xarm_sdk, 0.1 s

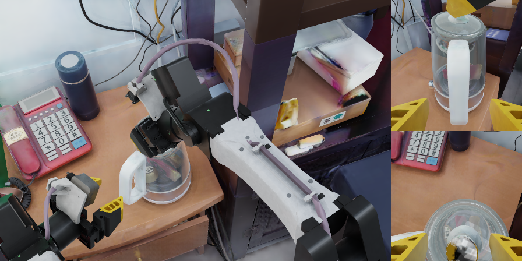R 371 -31 217, 58 29 -77, 43 -90 -1, 52. L 299 85 163, 50 -83 -23, -85 -52 1, 52. Camera -98 55 916, 52 -19 -83, -34 -94 0
right.set_servo_cartesian([370.9, -31.4, 217.0, -178.9, -40.1, 24.8])
right.set_gripper_position(471)
left.set_servo_cartesian([299.0, 85.3, 162.6, 176.6, -76.4, -55.4])
left.set_gripper_position(471)

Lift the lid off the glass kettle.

right.set_servo_cartesian([373.2, -34.1, 209.5, -179.8, -38.9, 25.0])
right.set_gripper_position(468)
left.set_servo_cartesian([299.2, 85.5, 162.5, 177.0, -76.4, -55.7])
left.set_gripper_position(468)
